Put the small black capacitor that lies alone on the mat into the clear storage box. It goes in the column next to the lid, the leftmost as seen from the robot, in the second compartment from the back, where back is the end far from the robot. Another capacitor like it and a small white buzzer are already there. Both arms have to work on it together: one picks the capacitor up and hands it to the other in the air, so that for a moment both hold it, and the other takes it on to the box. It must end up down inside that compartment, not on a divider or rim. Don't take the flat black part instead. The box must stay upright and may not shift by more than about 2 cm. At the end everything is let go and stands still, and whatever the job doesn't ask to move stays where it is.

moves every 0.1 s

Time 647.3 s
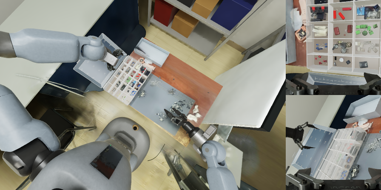C580 R535674264439535571559580512103e577610129 L459692341519595523448530420102e380564295

done
